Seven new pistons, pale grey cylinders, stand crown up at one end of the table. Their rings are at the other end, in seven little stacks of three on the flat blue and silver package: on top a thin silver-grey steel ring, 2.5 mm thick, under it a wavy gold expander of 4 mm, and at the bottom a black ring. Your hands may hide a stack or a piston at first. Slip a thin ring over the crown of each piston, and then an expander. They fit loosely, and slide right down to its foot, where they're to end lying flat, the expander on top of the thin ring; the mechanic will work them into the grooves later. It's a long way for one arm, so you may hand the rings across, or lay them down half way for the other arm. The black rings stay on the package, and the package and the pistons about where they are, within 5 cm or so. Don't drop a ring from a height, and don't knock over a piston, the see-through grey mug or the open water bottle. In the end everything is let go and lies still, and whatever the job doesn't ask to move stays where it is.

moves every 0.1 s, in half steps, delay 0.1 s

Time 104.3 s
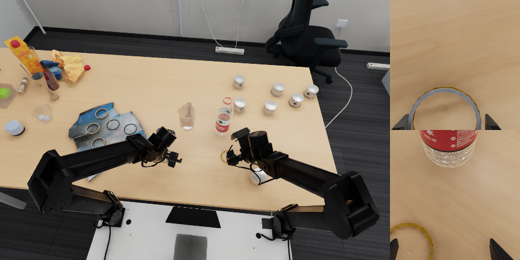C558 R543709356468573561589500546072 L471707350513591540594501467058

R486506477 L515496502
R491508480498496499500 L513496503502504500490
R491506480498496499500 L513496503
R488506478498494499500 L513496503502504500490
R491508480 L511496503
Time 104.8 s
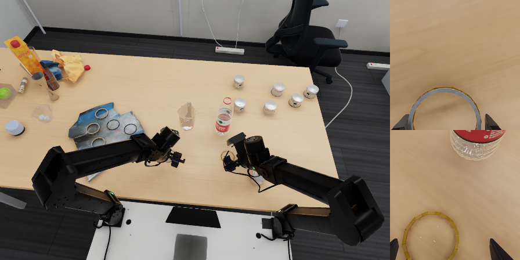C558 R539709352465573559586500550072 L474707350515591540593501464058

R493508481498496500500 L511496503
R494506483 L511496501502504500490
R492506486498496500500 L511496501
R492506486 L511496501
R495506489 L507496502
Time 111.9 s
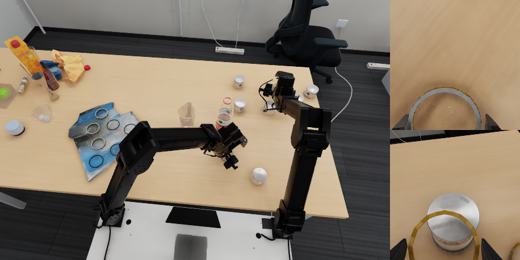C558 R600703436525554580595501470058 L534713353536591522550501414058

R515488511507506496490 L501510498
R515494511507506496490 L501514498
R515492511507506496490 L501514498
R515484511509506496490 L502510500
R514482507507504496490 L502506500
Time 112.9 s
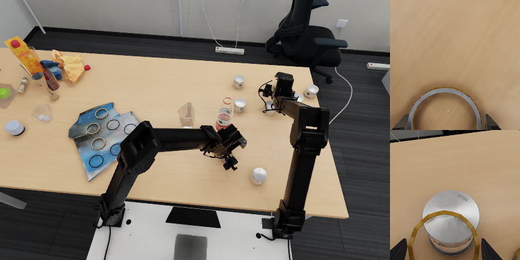C558 R600706437526553581595501469058 L534715353536591521550500413058

R507486504506504499490
R505490503
R502494501
R502496500
hold
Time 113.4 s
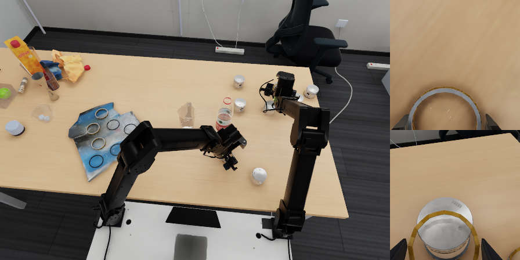C558 R602704437528551581594500467058 L535716353537591521550500413058

hold
R502500508 L500500500500500500516
R503502514 L500498500500500500516
R504510517 L500488500500500500511
R506520515 L500480500
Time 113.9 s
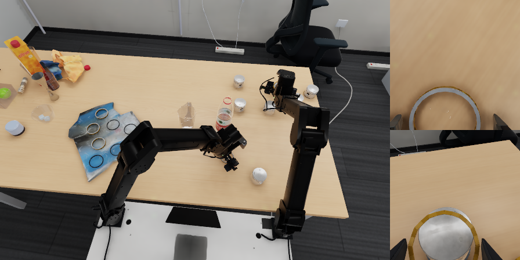C558 R602703440529549582594501467058 L534716353537591521550500413072

R504520509 L496464501500494500500
R502516508 L492452500502490500500
R499512504 L476456502502486500500
R500512500 L462468504502484500500
R498512500 L450484505500482502500
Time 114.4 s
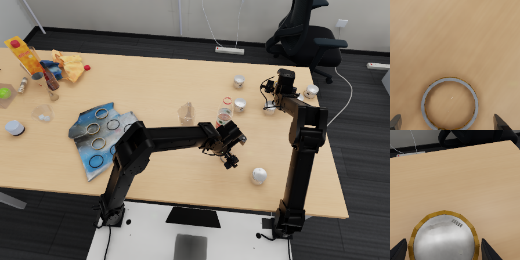C558 R603704442529549582594501466058 L532709352536591523554500416073

R498512500 L448488507500482502500
R498512499 L451488509502482500500
R498512499 L451488509501482498500
R499510502492498502490 L453490508501482498500
R501508504490498502490 L453490508502482500500
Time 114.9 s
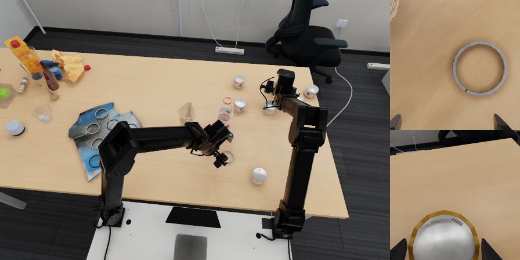C558 R603705442529550581594500466058 L520708353532591527564500423073

R500506502485500504490 L453490508502482500500
R500510502481500507490 L453492510504482499500
R501518498479500507490 L453492510504482499500
R499522496477500508490 L453492508501484498500
R499522494481500507490 L453492508501484498500
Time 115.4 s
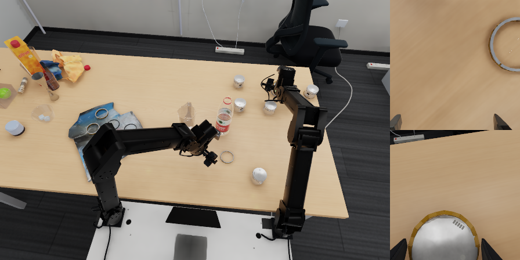C558 R604706444526562574594500467058 L507707354528591531573501432073

R498520492485500506490 L453494508502482500500
R499522494489500505490 L453494508502482500500
R499522496493500504490 L451494509502482500500
R500516498496500501516 L451494509502482500500
R500508498498500500516 L450494507502484500500
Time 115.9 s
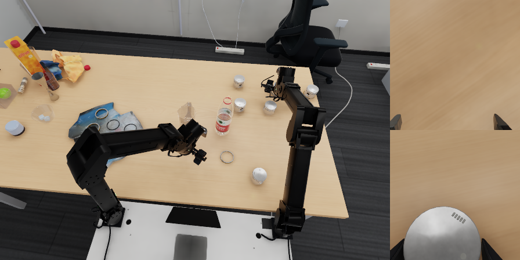C558 R604710443524568569594500467061 L495706355524591534581500442073

R500490498500500500511 L450494507502484500500
R500476498 L451494509502482500500
R498452490500494500500 L451496509502482501500
R494430485502490500500 L450496507502484501500
R485438465502486500500 L450496505502484501500
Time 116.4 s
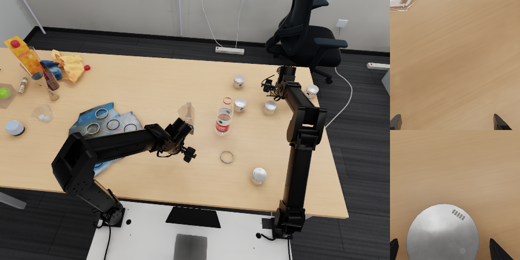C558 R603704442522568570595501470072 L484706357520591537588500452073

R479466441500484500500 L448496505500482502500
R475488434500484500500 L448498505500482502500
R476486438504484499500 L447498503500484502500
R476484440506484499500 L447498503500484502500
R474486441506482500500 L447498503500484502500
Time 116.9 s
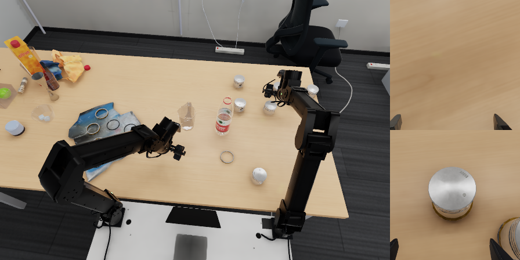C558 R598700425514569571598500481072 L472705358515590540593500463073

R472490439504482501500 L447498503500484502500
R470494440504484499500 L449498503500484502500
R466496441504484499500 L449498503500484502500
R463496444504482499500 L449500501498484500500
R459498445504482501500 L449500501498484500500
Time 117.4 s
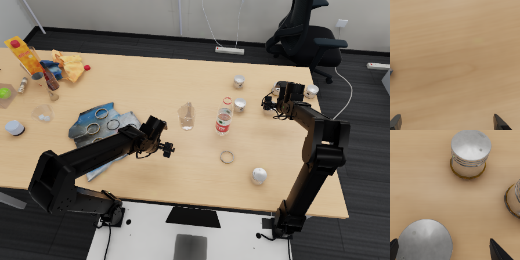C558 R592700411505569572600501492072 L462705359511590542597500475073

R458500443504482501500 L451500500498486500500
R458502443504482499500 L451500500500486502500
R457502445504482499500 L451500500500486502500
R455502446504484499500 L451500500499486502500
R453504446502484501500 L451500500498486500500
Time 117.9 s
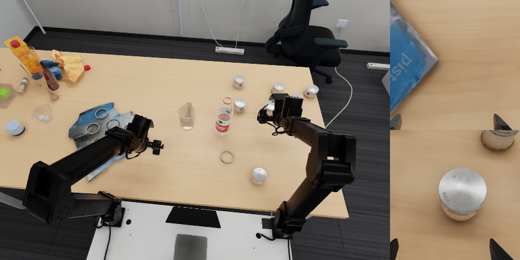C558 R582702395495568573600501506072 L449705360504590543599501489073

R451506446502482501500 L451500500498488500500
R451508446502482500500 L451500500498488500500
R451508446502482500500 L452500500498488500500
R452508448502484500500 L452500500498486500500
R450508449502484501500 L452500500498486500500
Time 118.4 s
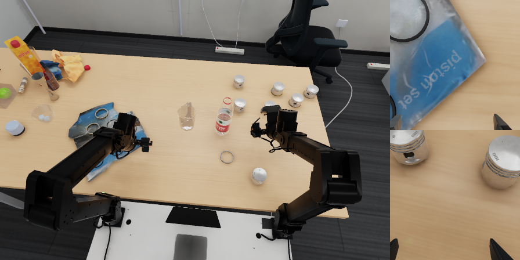C558 R572704381486568572598501518072 L437705361500590543600500501073

R448508449502484501500 L452500500499486502500
R446508452502482501500 L452500500499488502500
R446508452502484500500 L452500500500488500500
R444508452502484500500 L452500500500488500500
R447510454502484500500 L453498502500486500500
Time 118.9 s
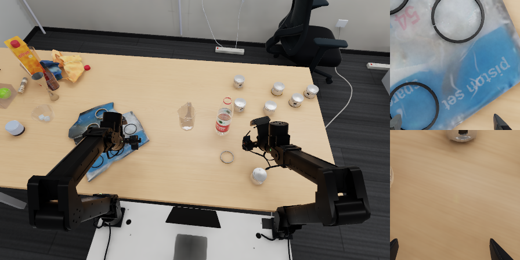C558 R559706369476567570595501532072 L425705361494590543599500513073

R445510456500486502500 L453498504500486500500
R443508457500486502500 L454498506500488500500
R444506459500488500500 L454496508500488500500
R444508459502488500500 L453494508502488500500
R444510459500488500500 L453496508502486500500
